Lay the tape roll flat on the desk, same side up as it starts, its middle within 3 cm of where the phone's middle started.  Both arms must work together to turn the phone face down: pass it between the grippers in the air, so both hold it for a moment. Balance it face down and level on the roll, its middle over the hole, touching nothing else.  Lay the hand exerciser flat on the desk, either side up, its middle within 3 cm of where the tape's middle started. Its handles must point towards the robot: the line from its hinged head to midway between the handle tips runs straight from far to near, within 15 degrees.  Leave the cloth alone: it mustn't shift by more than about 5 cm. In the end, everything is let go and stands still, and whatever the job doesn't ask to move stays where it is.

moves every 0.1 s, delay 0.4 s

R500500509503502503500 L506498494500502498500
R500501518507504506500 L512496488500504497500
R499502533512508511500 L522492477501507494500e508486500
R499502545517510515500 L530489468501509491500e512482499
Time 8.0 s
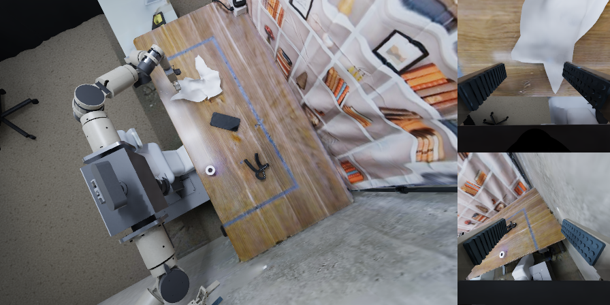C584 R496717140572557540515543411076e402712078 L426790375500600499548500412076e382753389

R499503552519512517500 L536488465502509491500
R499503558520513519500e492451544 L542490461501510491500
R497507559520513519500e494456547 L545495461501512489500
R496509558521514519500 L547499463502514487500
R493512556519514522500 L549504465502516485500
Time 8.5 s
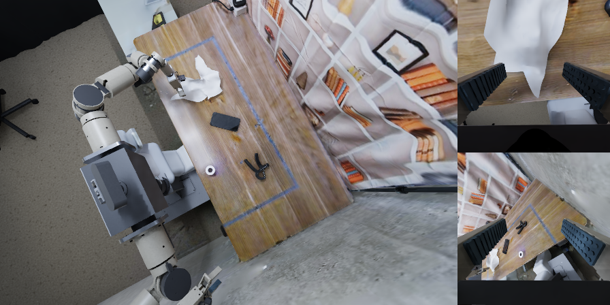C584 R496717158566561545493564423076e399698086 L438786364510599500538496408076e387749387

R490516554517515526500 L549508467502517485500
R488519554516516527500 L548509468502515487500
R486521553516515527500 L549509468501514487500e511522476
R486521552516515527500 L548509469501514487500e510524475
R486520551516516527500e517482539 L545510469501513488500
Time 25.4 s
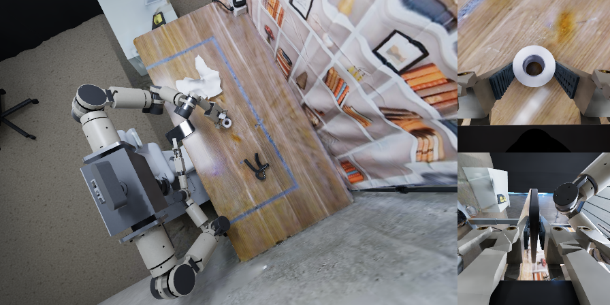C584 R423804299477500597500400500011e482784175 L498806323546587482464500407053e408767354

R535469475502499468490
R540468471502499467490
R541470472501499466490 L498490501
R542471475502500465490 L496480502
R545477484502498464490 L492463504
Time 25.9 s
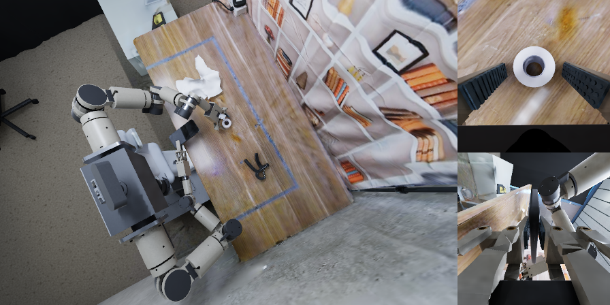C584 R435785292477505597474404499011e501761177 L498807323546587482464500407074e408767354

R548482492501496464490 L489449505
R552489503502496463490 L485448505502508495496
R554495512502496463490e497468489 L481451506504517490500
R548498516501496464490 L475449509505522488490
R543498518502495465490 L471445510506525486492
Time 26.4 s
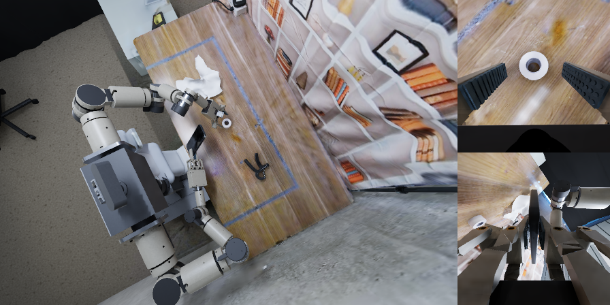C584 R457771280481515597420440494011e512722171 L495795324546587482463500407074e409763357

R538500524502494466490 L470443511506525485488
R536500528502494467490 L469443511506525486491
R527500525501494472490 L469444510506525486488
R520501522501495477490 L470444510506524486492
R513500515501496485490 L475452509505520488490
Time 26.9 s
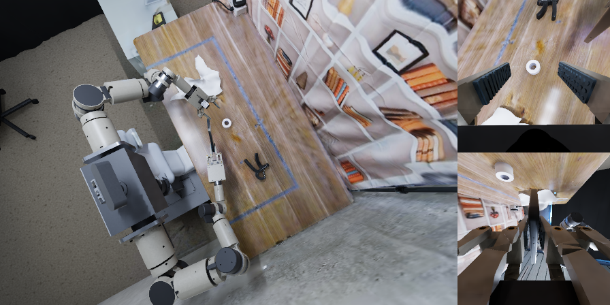C584 R482769288485523596402506483011e510706168 L482767327554579470433518428065e405754369

R507500509501498491490 L479460508504517490494e496481506
R504499505501500496490 L485473505503512493494e500488501
L492482502501507495500
L496491501500503498500
L499498501
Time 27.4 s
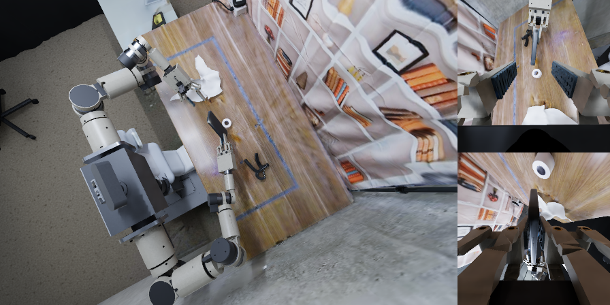C584 R494769299486526596415547475011e507706174 L466739332555570454416543466050e398741380

hold
hold
hold
L505506495
L510512491
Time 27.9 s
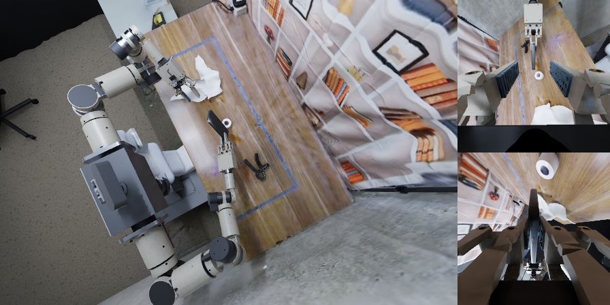C584 R494769300487526596416548475011e506706175 L462733333554568450416548474046e399738380

L515520485
L520526480
L521528479501501500500
L520527479e512522479
L516522483e510519481
L513517486
L510513490
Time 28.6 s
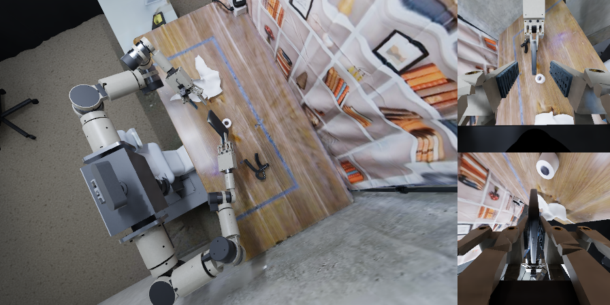C584 R494769300487526596416548475011e506706175 L470742326554568450416548474046e402745376

L507510492
L503505496500501500460
L500502499500501500460
L500500500500500500465
L500500500500500500483
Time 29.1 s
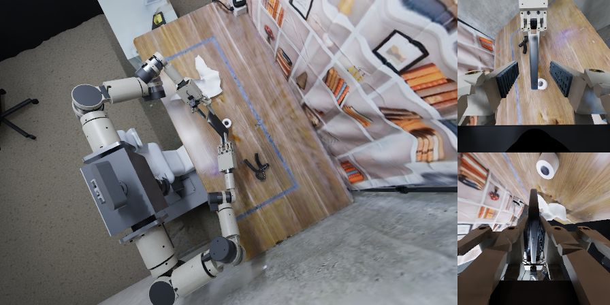C584 R494769300487526596416548475011e506706175 L478752319554568450416548475046e405752369

L500500500500500500490
L500500500500500500490
L500500500500500500490
hold
hold
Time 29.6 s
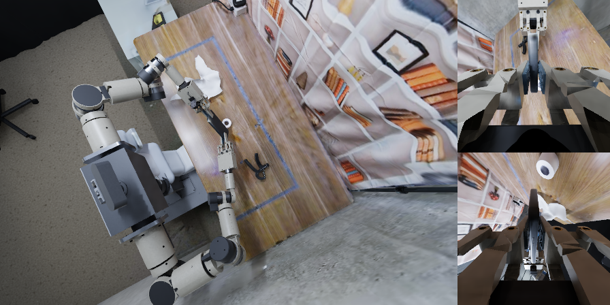C584 R494769300487526596416548475011e506706175 L479752318554568450416548475011e406753368

hold
hold
R500500500500500500531
R500500500500500500531
R500500500500500500526
R500501500500500500507
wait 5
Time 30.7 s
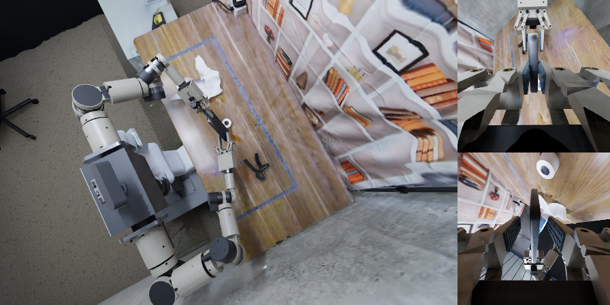C584 R494769300487526596416548476041e507706174 L479753318554568450416548475011e405753368

R501497491
R502495482
R510495469 L504509504502502494490
R517495459 L508518509503504489490
R519501470492495487500 L512534516506508481490
R519507484484491474500 L517545522509512473490
R526508487483490470500 L512550522509513469490
R530511485483490470500 L508550522509513468490
R534511484484491471500 L501545517508511473490
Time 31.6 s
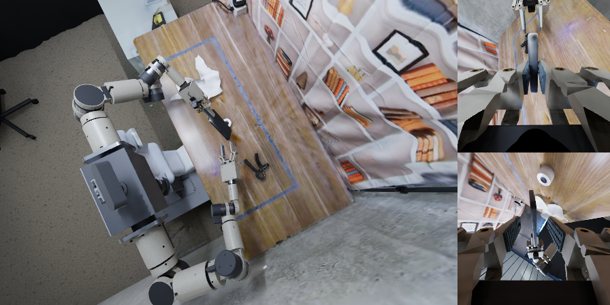C584 R499768287486529595419551472041e511703163 L482758321560562450422561482011e400762368

R530510486483490472500 L497539513507508477490
R530511486483490472500 L497527509505506484490
R530511486483489471500 L497517506503504491490
R531512485483489470500 L499507503501502496490
R531513485483490471500 L500502500
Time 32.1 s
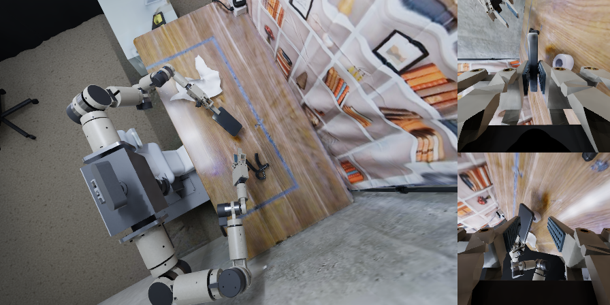C584 R514775278496564577464571440041e511700157 L487781331575533442467594511011e376788366

R531513484482490471500
R531512484482489470500
R530512485483489471504
R528512486483490473500
R524511488486492477500
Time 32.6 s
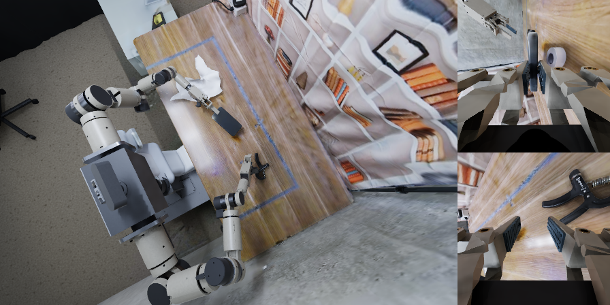C584 R531782269525580555515553416041e504693167 L486787333575526439480597516011e370792364

R519509490489493481500
R512506493492495487500
R508504496495498492500
R504502498498499497500
hold
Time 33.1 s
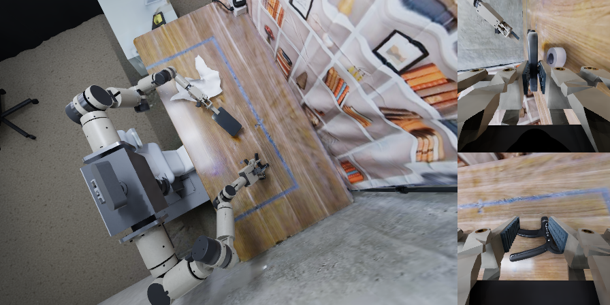C584 R547788262556573540548511413044e497692179 L486787333575526439480597516011e370792364

hold
hold
hold
R504510500 L500508500
R509519501 L500516501
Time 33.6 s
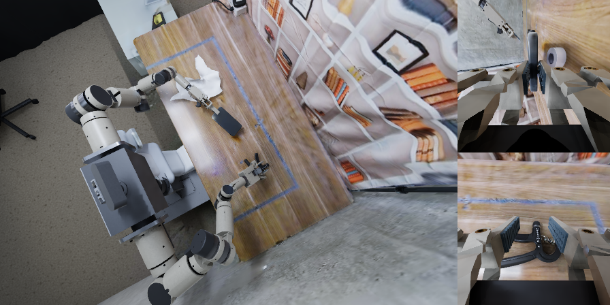C584 R550789261562569538552500414044e496694182 L486787333575526439480597516011e370792364

R510524501500501500500 L500517500500499500490
R510525501 L500514500
R507522501 L499512500
R505519502e510523500 L500510500
R504517502e509522499 L500505500500500500519
R503516501 L500501500500500500519
R502508501500501500460 L500501500501500500516
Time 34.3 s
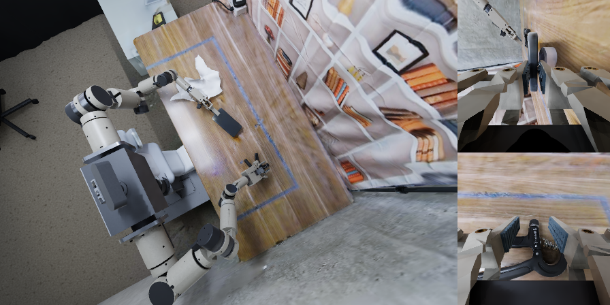C584 R554799261562569537551500414044e500702184 L486794333576526440480597516011e368794362

R500502500500501500460
R500500500500500500467
R500500500500500500481
R500500500500500500481
R500500500500500500481
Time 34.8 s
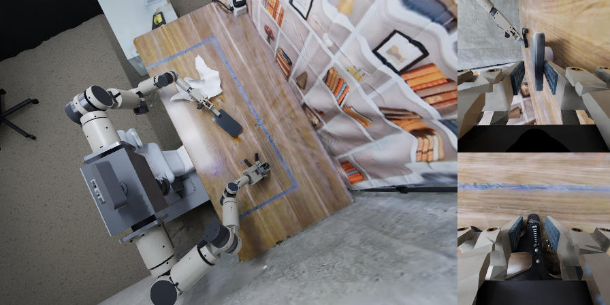C584 R556806262562569537551500414027e502710184 L486796333576526440480597516028e368794362

L499505501502500502500
L498510501504500505500
L498511501505500506500
L498511502505500506500
Re504505496 L493505506503500503500
Re505505495 L488499510
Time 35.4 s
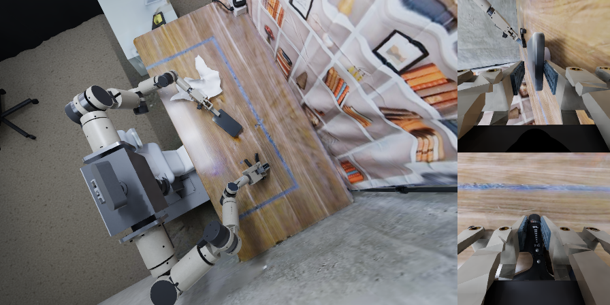C584 R556806262562569537551500414020e502710184 L486797334575529441477596518028e368794362

L487494511501500501500
L488489511502500502500
L493477507504500505500
L497467503506500508500
L500471501506500506500
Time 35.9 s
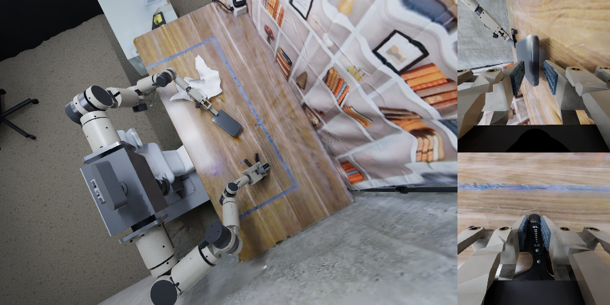C584 R556806262562569537551500414020e503711183 L482800337573537443471593523028e367792366

L500480501504500503500
L500490501
L501497501
hold
hold
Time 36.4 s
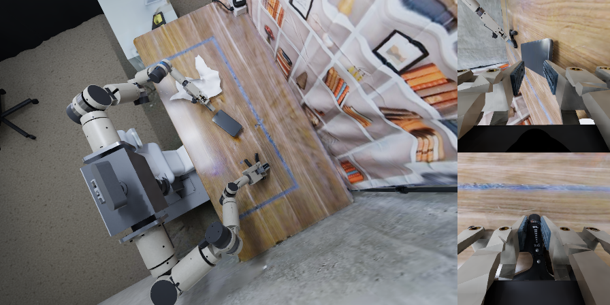C584 R556806262562569537551500414020e503711183 L479788339568549446461587530028e371785373

hold
R500490500
R500481500
R488472502
R475467504500499501490
R470480506500485501490
R470493506500472500490
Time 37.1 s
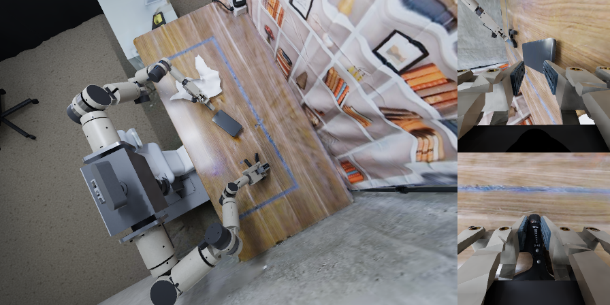C584 R556803262562569537551500414020e503709182 L479787339568550446461587531028e373783374

R462498503500472500490
R451499504500473500490
R447499505500472500490
R448499506501472500490
R447499506501473500490
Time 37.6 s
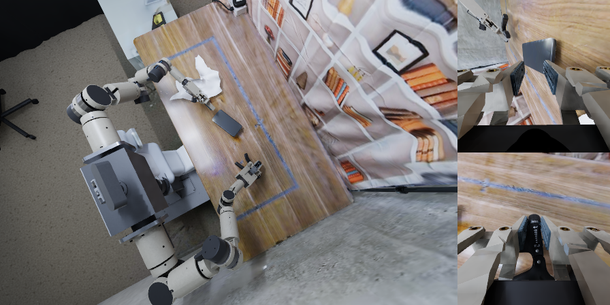C584 R541794265549570552572500431020e503698174 L479787339568550446461587531028e373783374

R447499505500473500490
R447499506500472500490
R448499506500472500490e503505498
R448499506500473500490e499502506
R446499506500473501490
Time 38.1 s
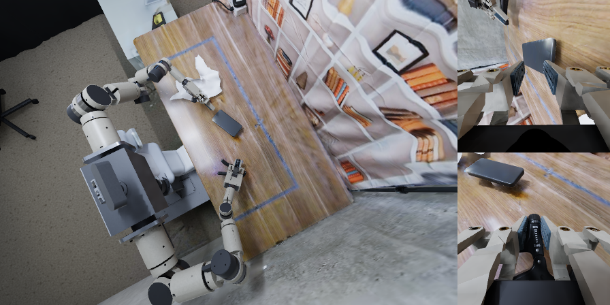C584 R511793268515569571598500479020e509698164 L479787339568550446461587531028e373783374

R459501504500473500490
R471501503500474500490
R477511503500486500490e491500521
R479520503e497508515
R486520499
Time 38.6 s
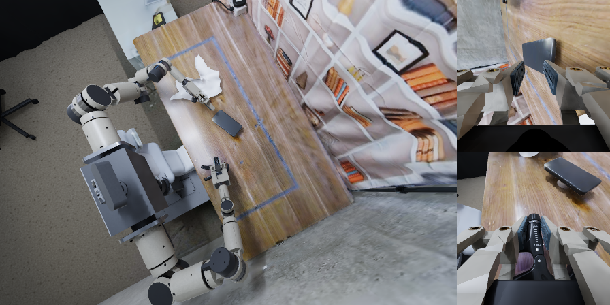C584 R482793270476569568595501532020e508698166 L479787339568550446461587531028e373783374

R495515500
R500508500
hold
hold
hold
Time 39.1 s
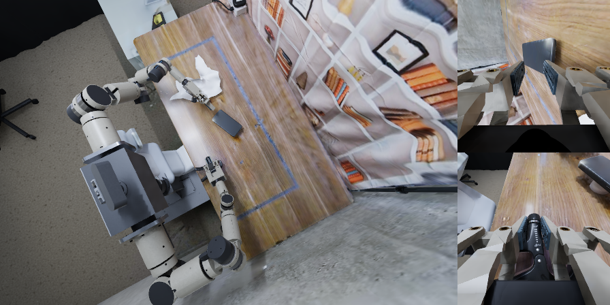C584 R472800271465569563588501548020e506702173 L479787339568550446461587531028e373783374

R500504501
R500508501
R499509500500501499490
R499509500
R499505500500500500528
R500501500500500500528
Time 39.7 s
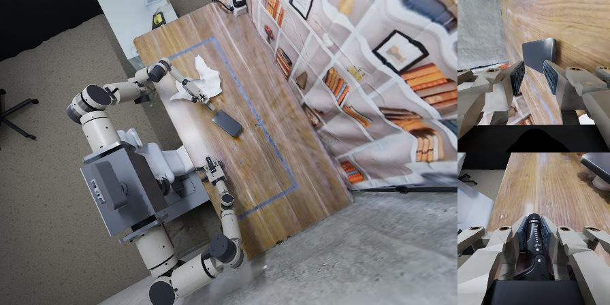C584 R472802271465569563588501548020e507704173 L479787339568550446461587531028e373783374

R500500500500500500523
R500500500500500500506
hold
hold
hold
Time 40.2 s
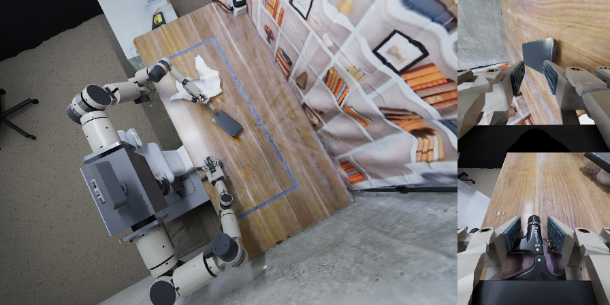C584 R472805271466569563588500547044e508707174 L479787339568550446461587531028e373783374

R501492499
R502484498
R503477496
R503471495
R503469495
R503469495
R503478497
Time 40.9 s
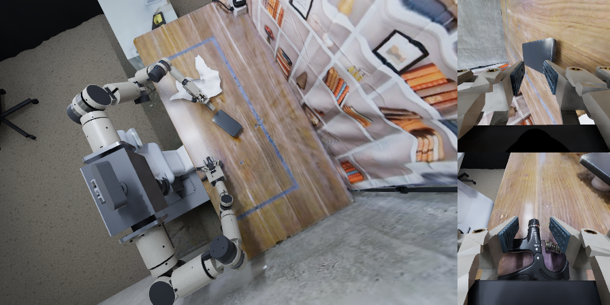C584 R472800271466569564588500548047e507703173 L479787339568550446461587531028e373783374

R502486498
R501494499
Re496496503
Re496497503
hold
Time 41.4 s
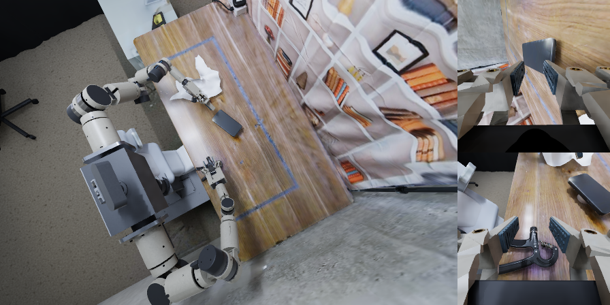C584 R473786268466569564588500548047e501690169 L479787339568550446461587531028e373783374

hold
hold
hold
hold
hold
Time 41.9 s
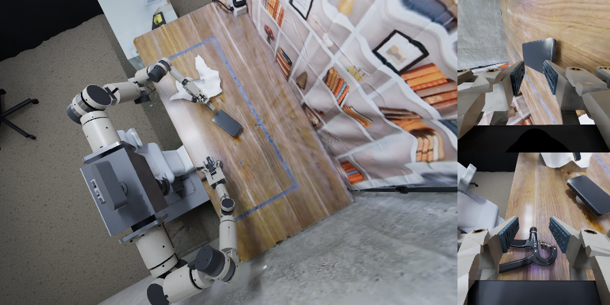C584 R474785268466569564588500547047e500688170 L479787339568550446461587531028e373783374

hold
hold
hold
hold
hold
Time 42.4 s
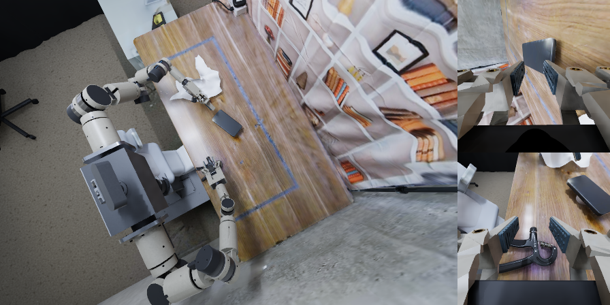C584 R474785268466569564588500547047e500688170 L479787339568550446461587531028e373783374

hold
hold
hold
hold
hold
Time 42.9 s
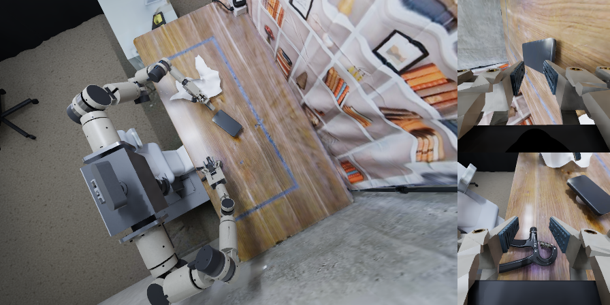C584 R474785268466569564588500547047e500688170 L479787339568550446461587531028e373783374

done
